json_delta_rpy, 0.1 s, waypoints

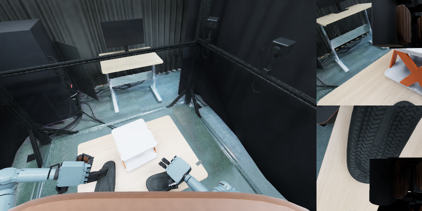R 363 -82 112, -7 -24 -97, -96 -26 14, 133, tips -78 -47 123, -120 -196 100, -96 -210 94, -14 -82 62, 5 -92 53. L 363 380 255, 82 35 -46, 34 -93 -12, 147, tips -81 47 121, -118 210 87, -92 222 82, -12 82 61, 8 92 53. Base. Camera 59 -2 960, 73 0 -68, 0 -100 -1

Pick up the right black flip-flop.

{"right": {"position": {"x": -2.5, "y": -0.1, "z": -3.0}, "thumb": {"thumb_x": -0.1, "thumb_y": 0.6, "thumb_z": 0.2}, "little": {"little_x": 0.0, "little_y": 0.0, "little_z": -0.1}}, "left": {"position": {"x": -0.3, "y": -0.1, "z": 0.1}, "rotation": {"roll": 0.1, "pitch": -0.1, "yaw": 0.1}, "index": {"index_x": -0.1, "index_y": 0.1, "index_z": -0.1}, "little": {"little_x": 0.0, "little_y": 0.0, "little_z": 0.1}}, "base": {"forward": -0.4, "left": 0.0, "turn_left": 0.1}}
